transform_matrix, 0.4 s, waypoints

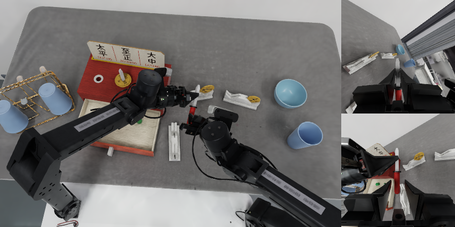R 277 -88 181, 75 35 -57, 2 -86 -50, 36. L 349 -79 194, 35 -86 -38, -41 -50 76, 10. Camera -1 -8 876, 38 0 -92, 5 -100 2
right matrix: 0.664 0.024 0.747 0.277 -0.361 -0.864 0.349 -0.088 0.654 -0.502 -0.566 0.181; gripper: 0.036
left matrix: 0.844 -0.408 0.348 0.349 0.112 -0.500 -0.859 -0.079 0.524 0.764 -0.377 0.194; gripper: 0.010

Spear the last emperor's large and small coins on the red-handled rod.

right matrix: 0.662 0.030 0.749 0.286 -0.364 -0.861 0.355 -0.083 0.656 -0.508 -0.559 0.174; gripper: 0.037
left matrix: 0.844 -0.409 0.347 0.349 0.111 -0.499 -0.860 -0.079 0.525 0.764 -0.375 0.194; gripper: 0.000
